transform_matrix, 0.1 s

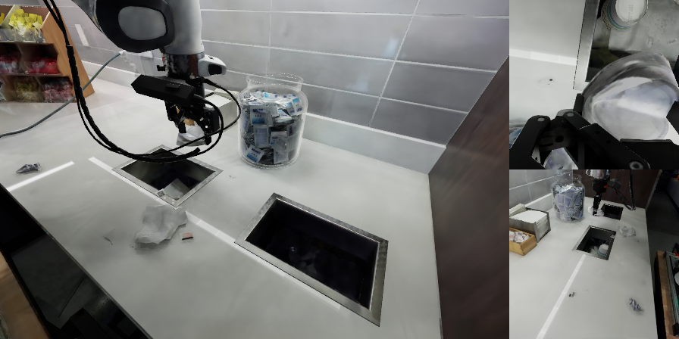R 561 -158 118, 3 6 -100, -19 98 5, 79. Camera 231 -575 399, 67 44 -60, 57 -82 3
matrix: -0.981 -0.193 0.034 0.561 -0.190 0.980 0.058 -0.158 -0.045 0.050 -0.998 0.118; gripper: 0.079

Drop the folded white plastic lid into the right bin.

matrix: -1.000 0.004 0.024 0.585 0.005 0.999 0.049 -0.275 -0.024 0.049 -0.999 0.094; gripper: 0.039
